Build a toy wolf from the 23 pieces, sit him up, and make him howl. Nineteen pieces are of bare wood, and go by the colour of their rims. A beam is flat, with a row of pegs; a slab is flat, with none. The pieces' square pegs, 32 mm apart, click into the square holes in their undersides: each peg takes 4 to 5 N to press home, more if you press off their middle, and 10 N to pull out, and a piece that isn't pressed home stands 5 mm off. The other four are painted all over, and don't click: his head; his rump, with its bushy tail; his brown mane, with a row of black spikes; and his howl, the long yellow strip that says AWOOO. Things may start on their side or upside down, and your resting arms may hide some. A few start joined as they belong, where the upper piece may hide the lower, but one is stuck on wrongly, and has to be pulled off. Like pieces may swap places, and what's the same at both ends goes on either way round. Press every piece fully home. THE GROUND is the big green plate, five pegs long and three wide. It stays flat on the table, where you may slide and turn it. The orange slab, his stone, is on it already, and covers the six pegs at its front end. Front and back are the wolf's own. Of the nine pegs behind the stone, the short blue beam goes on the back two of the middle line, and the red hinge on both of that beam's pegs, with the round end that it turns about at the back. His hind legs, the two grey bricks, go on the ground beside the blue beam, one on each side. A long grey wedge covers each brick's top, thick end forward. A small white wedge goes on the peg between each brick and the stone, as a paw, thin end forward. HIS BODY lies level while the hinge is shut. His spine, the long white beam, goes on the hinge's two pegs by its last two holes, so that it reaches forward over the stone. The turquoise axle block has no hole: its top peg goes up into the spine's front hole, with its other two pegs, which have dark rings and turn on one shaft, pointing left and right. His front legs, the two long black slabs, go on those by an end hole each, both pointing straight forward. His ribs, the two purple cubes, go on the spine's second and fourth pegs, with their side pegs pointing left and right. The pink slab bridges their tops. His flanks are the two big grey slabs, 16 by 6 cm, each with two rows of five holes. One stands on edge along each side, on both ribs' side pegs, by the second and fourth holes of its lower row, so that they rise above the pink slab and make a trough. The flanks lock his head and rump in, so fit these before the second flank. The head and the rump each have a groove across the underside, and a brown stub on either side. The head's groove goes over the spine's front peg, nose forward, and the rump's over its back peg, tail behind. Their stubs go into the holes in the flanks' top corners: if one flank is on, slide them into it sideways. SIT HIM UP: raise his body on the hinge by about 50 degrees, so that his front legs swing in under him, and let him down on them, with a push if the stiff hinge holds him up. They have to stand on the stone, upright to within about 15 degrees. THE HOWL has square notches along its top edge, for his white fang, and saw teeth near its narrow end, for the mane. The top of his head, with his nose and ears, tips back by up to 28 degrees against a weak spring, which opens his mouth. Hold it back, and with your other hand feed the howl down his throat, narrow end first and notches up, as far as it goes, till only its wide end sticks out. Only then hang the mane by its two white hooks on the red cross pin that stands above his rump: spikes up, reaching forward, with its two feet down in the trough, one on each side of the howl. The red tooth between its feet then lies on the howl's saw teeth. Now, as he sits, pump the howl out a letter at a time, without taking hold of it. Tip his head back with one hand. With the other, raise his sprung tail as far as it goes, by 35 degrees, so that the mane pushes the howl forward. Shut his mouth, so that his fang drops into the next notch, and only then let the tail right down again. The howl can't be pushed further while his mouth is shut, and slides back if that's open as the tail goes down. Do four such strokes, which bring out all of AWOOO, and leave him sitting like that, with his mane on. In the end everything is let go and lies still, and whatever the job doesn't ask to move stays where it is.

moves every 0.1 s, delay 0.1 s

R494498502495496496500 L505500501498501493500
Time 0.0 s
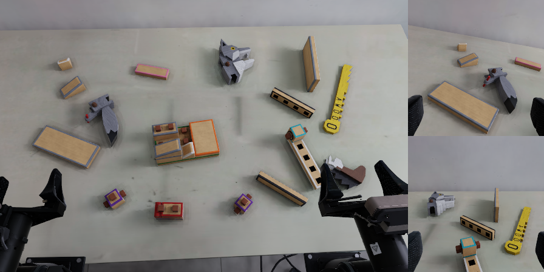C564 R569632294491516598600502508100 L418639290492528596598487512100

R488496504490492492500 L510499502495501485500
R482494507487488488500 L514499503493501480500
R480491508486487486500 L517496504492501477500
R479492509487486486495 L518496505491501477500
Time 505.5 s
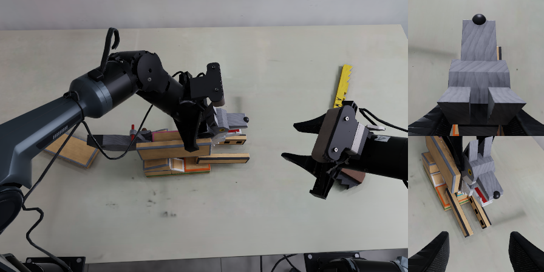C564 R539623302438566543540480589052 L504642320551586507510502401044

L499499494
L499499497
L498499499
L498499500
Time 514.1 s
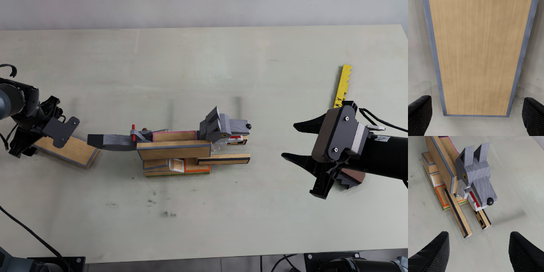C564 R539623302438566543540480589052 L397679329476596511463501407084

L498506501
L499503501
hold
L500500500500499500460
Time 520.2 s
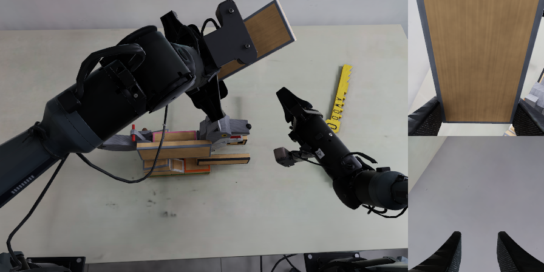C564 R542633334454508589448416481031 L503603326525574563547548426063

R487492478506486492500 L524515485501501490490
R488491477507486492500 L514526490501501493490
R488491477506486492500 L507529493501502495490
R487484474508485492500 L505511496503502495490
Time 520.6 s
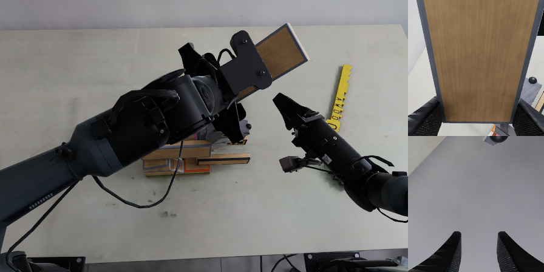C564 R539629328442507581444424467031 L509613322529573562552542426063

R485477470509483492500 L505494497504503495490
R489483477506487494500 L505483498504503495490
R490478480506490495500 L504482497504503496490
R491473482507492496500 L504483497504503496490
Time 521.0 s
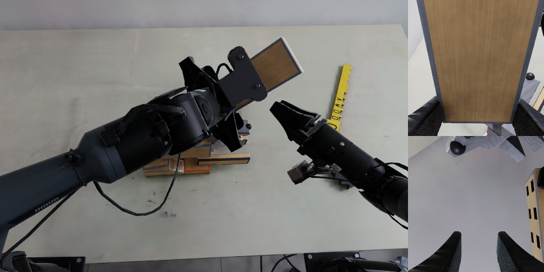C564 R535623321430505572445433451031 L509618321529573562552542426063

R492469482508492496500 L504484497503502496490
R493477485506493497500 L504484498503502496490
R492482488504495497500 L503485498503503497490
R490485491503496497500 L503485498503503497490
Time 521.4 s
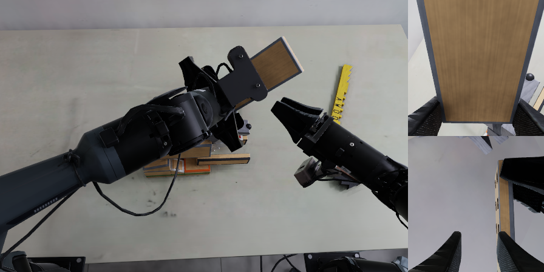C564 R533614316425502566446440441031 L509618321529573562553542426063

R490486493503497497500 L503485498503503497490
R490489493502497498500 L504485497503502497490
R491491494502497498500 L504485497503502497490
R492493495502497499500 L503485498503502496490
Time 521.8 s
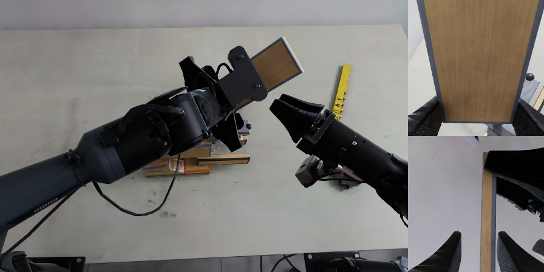C564 R531609314424502565445444438031 L509618321530573562552542426063

R492493495502497499500 L503485498503502497490
R492493495501498499500 L503485498503502497490
R492493495501498499500 L503485498503502497490
R494495496 L503485498503502497490
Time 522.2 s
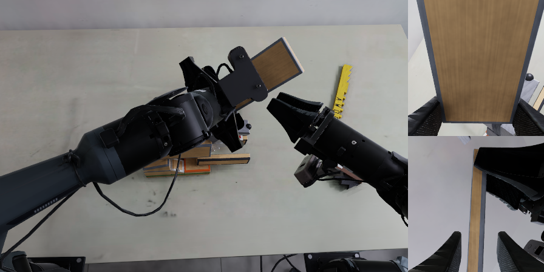C564 R529607313423501564445446436031 L509618321530573562553542426063

R496497497 L503485498503502497490
R497499497 L503486499503502497490
R497500497 L502489499503502497490
R497500498 L502493500502502498490
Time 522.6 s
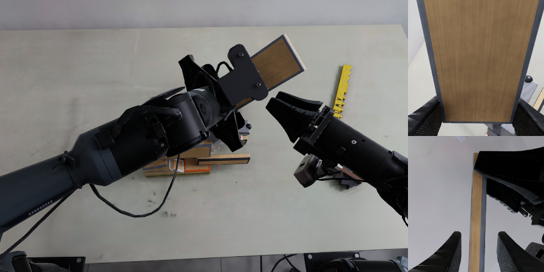C564 R529606313423501564445447435031 L509615321531572563553542426063

R497500498 L502496500
R497500498
R497500498
R497500498
R498500498
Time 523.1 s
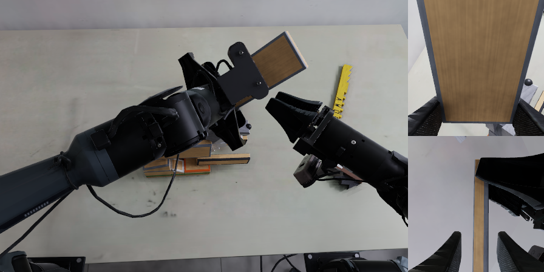C564 R528606313423501563446447435031 L510614321533570563553542426063

R499500499
hold
hold
hold
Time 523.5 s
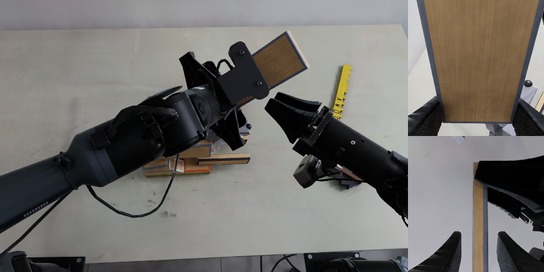C564 R528606312422502563446447435031 L510614321533570563552542426063

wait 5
R494499504
R489499507
R488500510
R493501511500501499500
R495502510
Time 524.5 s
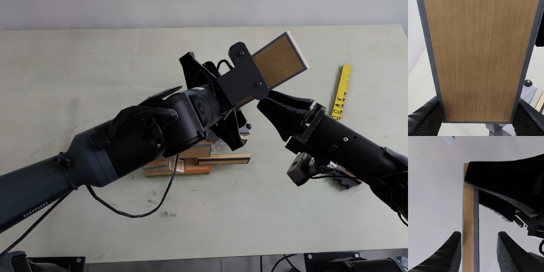C564 R524605313421501561448447433031 L510614321533570563552542426063

R495502509
R495503509
R497503508
R497502508
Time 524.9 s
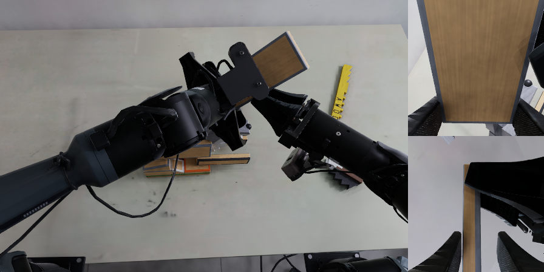C564 R522605315421502561448447433031 L510614321533570563552542426063

R496502508
R496502508
R498503507
R500503505
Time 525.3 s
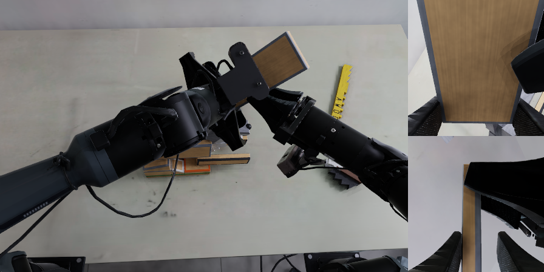C564 R521605316421502561448447433031 L510614321533570563552542426063

R501503504499502499469
R501503504499502499469
R499501502500500500484
R499501501500500500485
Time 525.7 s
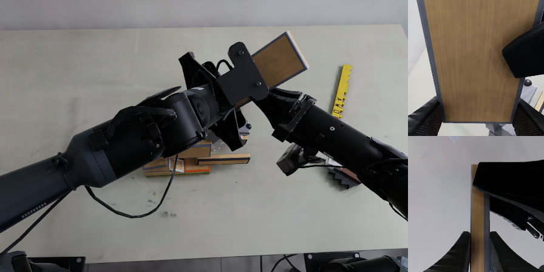C564 R521606317422503562446447435016 L510614321533570563552542426063

R499501501500500500485
hold
hold
hold
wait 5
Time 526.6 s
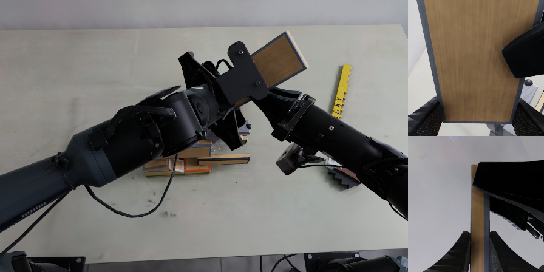C564 R521606318422503562446447434016 L510614321533570563552542426063

L501500500500500500514
L501500500500500500512
L501500500500500500509
hold
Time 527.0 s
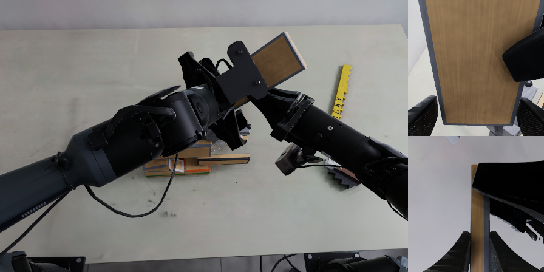C564 R520606318422503562446447435016 L510613321534570563553542426074

hold
hold
L497496494
L493489489
L490484484
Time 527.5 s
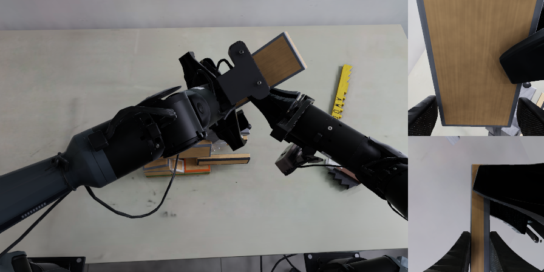C564 R520606318422503562446447435016 L510613320534570563552542426074

L486480482
R497498508493502502490 L476477483498496500500
R492497516486505503490 L467476484497493499500
R493498515487504503490 L472483489497494499500
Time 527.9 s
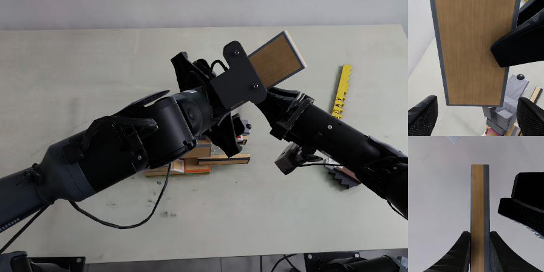C564 R520606319422504563446445437016 L507607315534570564553542426074

R493499515487505503490 L470496500496492497500
R492499516486506504490 L465509510495489496500
R491499516486506504490 L463514514494487495500
R492497516485507505490 L463515516494486494500
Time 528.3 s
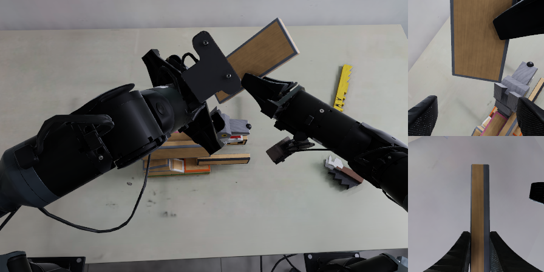C564 R517605324426512567444434450016 L496606316529571564562537431074

R492497516484508507490 L463514515494486492500
R492496515486508506490 L466513513495487493500
R492496514487508506490 L464514511495487492500
R492495514486509507490 L462515511496487492500
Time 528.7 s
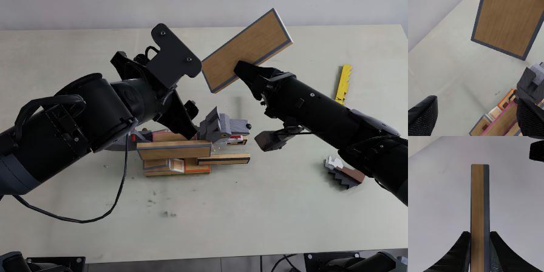C564 R515604328431518570444425464016 L486610321525573564573530438074

R493495513487509507490 L463514510496487492500
R493495513487509508490 L462514508496487492500
R493494512488510508490 L461514507496487492500
R492494511488509508490 L461514506496488493500
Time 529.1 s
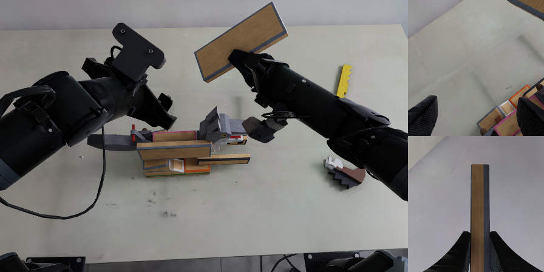C564 R513602332436522574447418480016 L473615325521574564583521449074

R493494510488510508490 L460513505497488493500
R493493509488510508490 L459513504498488493500
R494494509490510507490 L460512504499489494500
R495494508490510508490 L460512502499489494500
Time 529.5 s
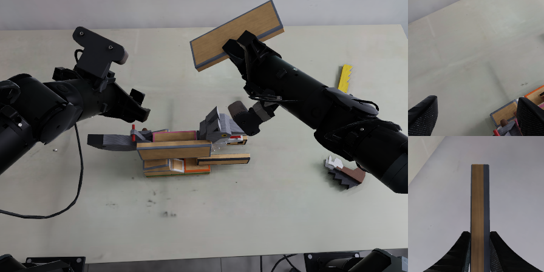C564 R510600335443527577454411496016 L460619327517574565591513461074

R495494508490510508490 L458512501500489494500
R495494507490510508490 L460511500500490494500
R495495507489511509490 L459510498501489494500
R496496506489511508490 L458510497501488494500
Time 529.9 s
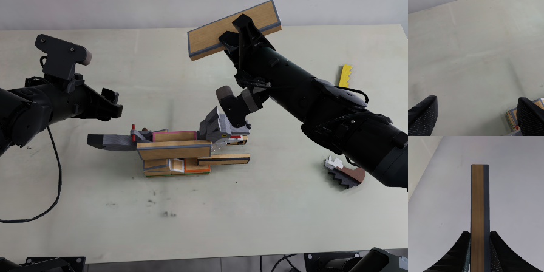C564 R508598338449530581462408510016 L447623328513574566596507473074

R496496505490510508490 L460509496502488494500
R496497505489512509490 L474506497501493496500
R495498505487514511490 L488503498501497498500
R494502505485515512490 L496501498
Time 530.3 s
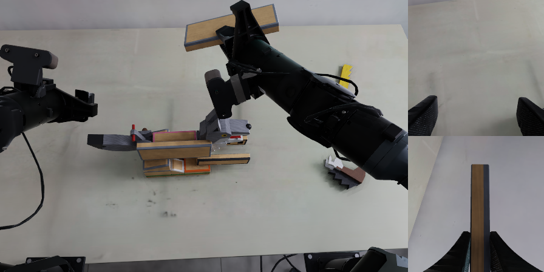C564 R507597339456536583472407525016 L435626328509573568599501485074

R495505504483515511490 L498500497
R495510503482514510490 L499500497
R494513501481513509490 L499501497
R493518499480511508490 L498501497
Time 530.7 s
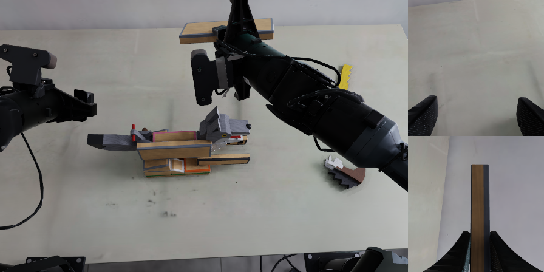C564 R505599341466546582488412545016 L435626328510572568599502485074

R492521498479510507490 L498501497
R490524496478508506490 L499501497
R489526496478505505490 L499501497
R487527495478501504490 L499501497
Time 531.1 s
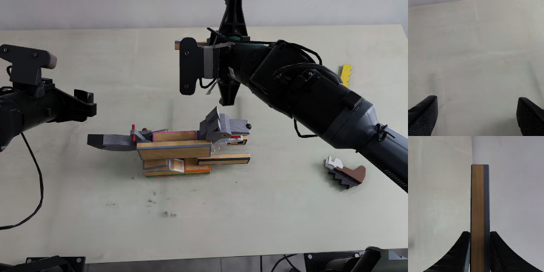C564 R502606340470563572502425566016 L435626328510572568599502485074

R485527494478499504490 L498501497
R484525494478497505490 L498501497
R482523494478495507490 L498501497
R479520494480492508490 L499501497
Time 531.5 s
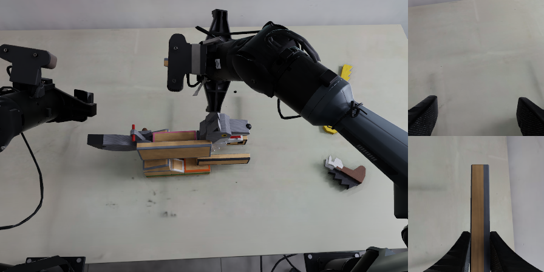C564 R497616338466577554505444583016 L435626328510572568599502485074

R477517493480491509490 L499501497
R475515492481490510490 L499501498
R474513492482490511490 L499501498
R474514492482490511490 L499501498
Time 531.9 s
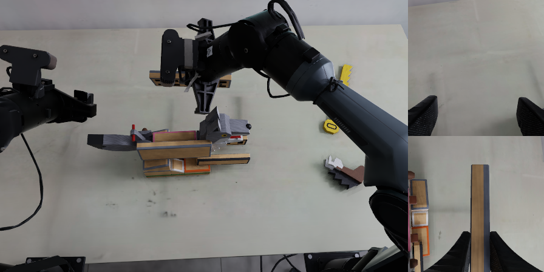C564 R489622335453583531502466594016 L435626327510572568599502485074

R474516492482489511490
R480525492484492506490
R487533491486494501490
R492534492488496497490
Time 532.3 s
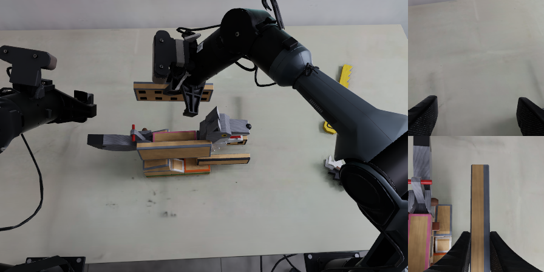C564 R481631333443582508495487599016 L435626327510572568599501485074

R496522494492497497490
R499518493494498497490
R500515492496499497490
R500516491496499497490
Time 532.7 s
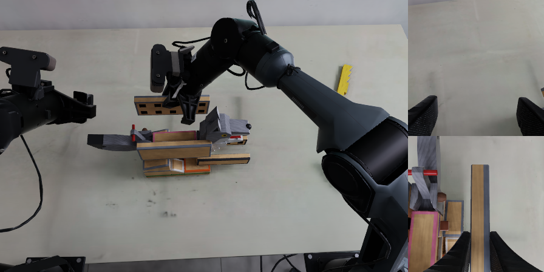C564 R480638332446584502493494600016 L435626327510572568599501485074

R501518490496499497490
R501517491496499497490
R500514493497500497490
R499512494498500498490
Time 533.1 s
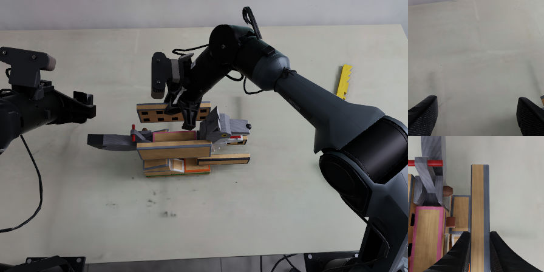C564 R481642330448585498492497600016 L435626327510572568599501485074

R500512494
R500513494498500498490
R500512495498500497490
R499508496
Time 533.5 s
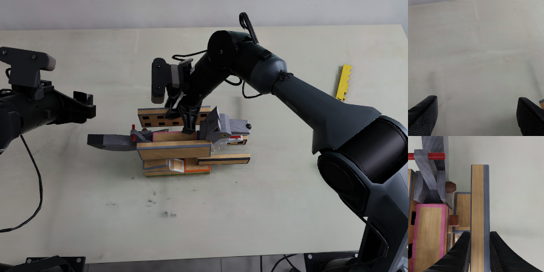C564 R481645329449586497493499600016 L435626327510572568599501485074

R500505496
R500503497
R500503498
R501503498
R501503498
R501503498
R501503498
R501503498
R500503498
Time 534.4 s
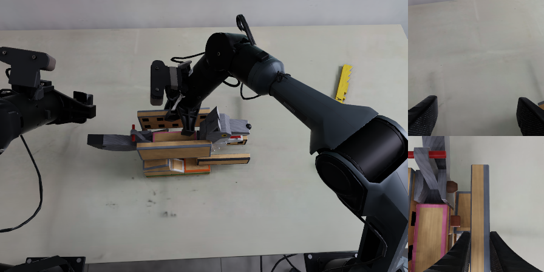C564 R481646328450587496492500600016 L435626327510572568599501485074

R500502498
R500502498
R500502498
R501501499
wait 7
R500503499
R500504499
R499505499
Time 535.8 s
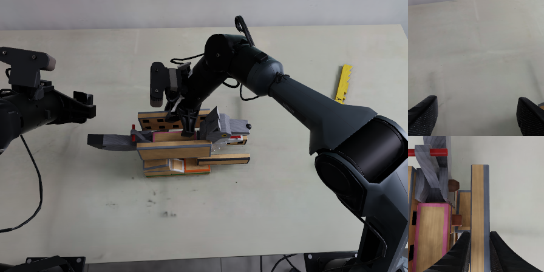C564 R481647328451587496492501600016 L435626327510572568599501485074

R498505500
R498505501
R497505501
R497505499
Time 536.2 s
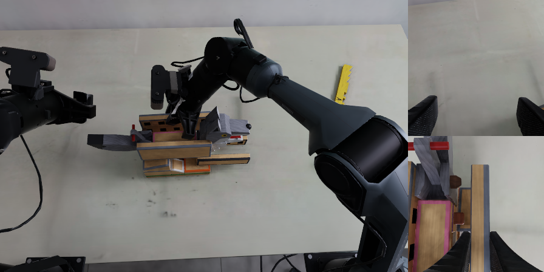C564 R481649327452588495493501600016 L435626327510572568599501485074

R497506498
R497504498
R497504498
R497503497
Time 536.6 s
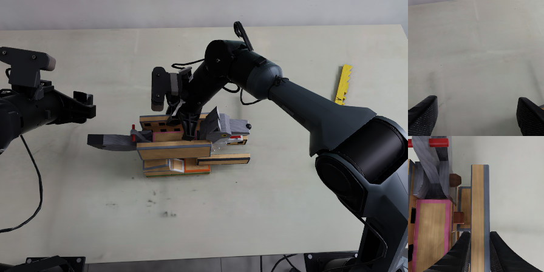C564 R482649327452587496493501600016 L435626327510572568599501485074

R497503496
R497503495
R497503495
R497503494
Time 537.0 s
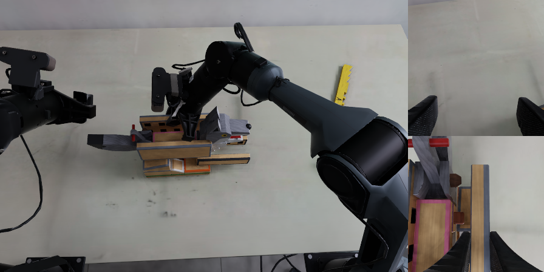C564 R482649327451587497494500600016 L435626327510572568599501485074

R497503493
R497502492
R497502491
R497502491
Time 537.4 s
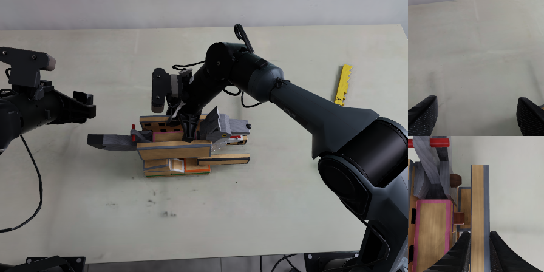C564 R482649327451587498494499600016 L435626327510572568599501485074

R498502490
R498502490
R498502490
R498502491
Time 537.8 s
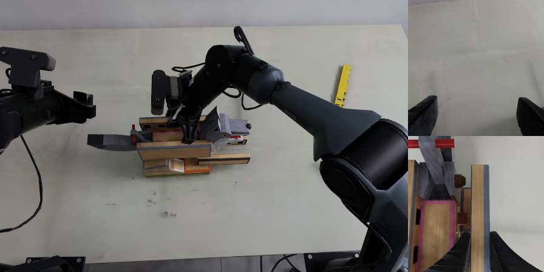C564 R481649326451587498494499600016 L435626327510572568599501485074

R498502491
R498502491
R498502491
R498502492
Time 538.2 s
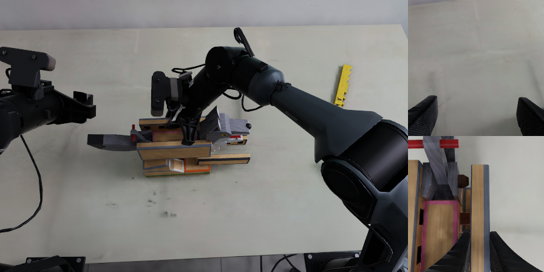C564 R481649325451587498494499600016 L435626327510572568599501485074

R498502493
R498502493
R498502493
R498502493
R498502494
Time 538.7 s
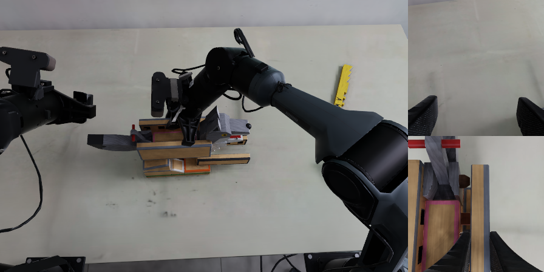C564 R481649325451587499494498600016 L435626327510572568599501485074

R498501495
R498501495
R498501495
R498501495
R498501495
R498501495
R498501496
R498501498
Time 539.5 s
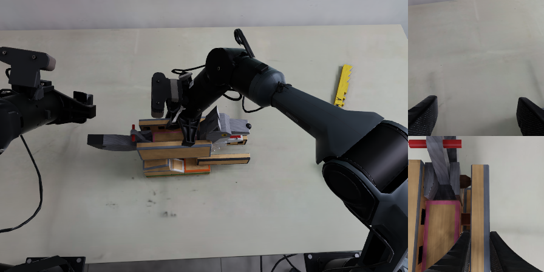C564 R481649325451587499493498600016 L435626327510572568599501485074

R498501500
R498500500
R498500501
hold
R498499500
R499499499
R500500499
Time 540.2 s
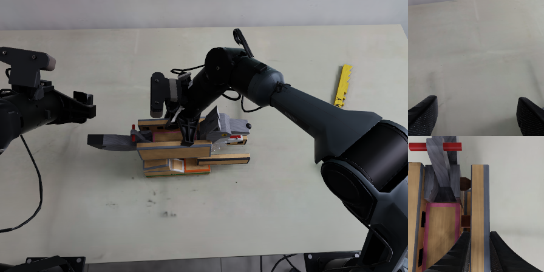C564 R481649325450587498493498600016 L435626327510572568599501485074

R501500499
R501500498
R501500497
R501500496
R501500497
hold
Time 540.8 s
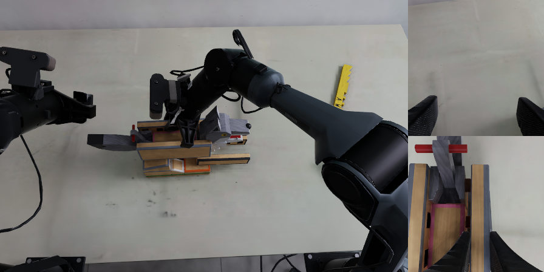C564 R481649323451587497493499600016 L435626327510572568599501485074

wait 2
R500500500500500500514 L509502500498507504500
R500499500500500500507 L517505501495514507500
R507485501 L520506501494516508500
R515471505 L521508500493516508500
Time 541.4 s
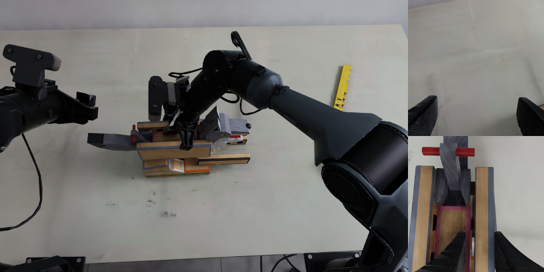C564 R480650322451587496492500600023 L437626327512573567597505477074

R521460507 L519509499493515507500
R518465508 L513507499495510505500
R521463510503504500504 L514507499495511505506
R524461513505508501500 L516507498494512505506
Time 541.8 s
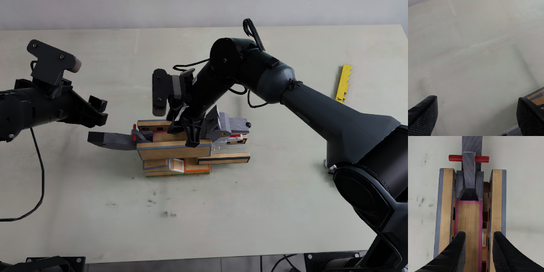C564 R483642319451587492490504599023 L442627327516577562592510463075

R528456516506511501500 L518508498494514506500
R531453516507515501510 L519509497494515506508
R533455513506517501509 L520509497494516506507
R532458513506518501505 L520508497494515506500
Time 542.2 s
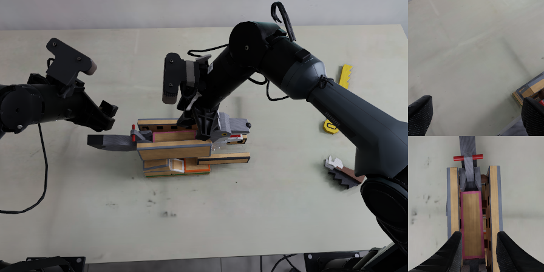C564 R490630319451587498500502600031 L447629327520580556585514450084

R534462510506519501509 L521508496494516506508
R536464509506521501509 L522508495494517506508
R533468509505519501505 L519508495494516505500
R533468509506520502509 L520508494494517505506
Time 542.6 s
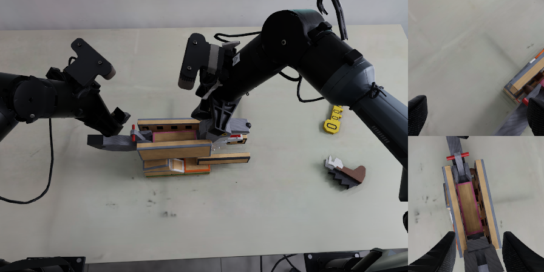C564 R498618318450586509517499598040 L453630326524584549574516435092

R536467508506521503508 L522509493494518505506
R532471508506518503500 L519508493494515504500
R533470507506519504508 L520508492494516504500
R535468505506521504508 L522508492494518504500
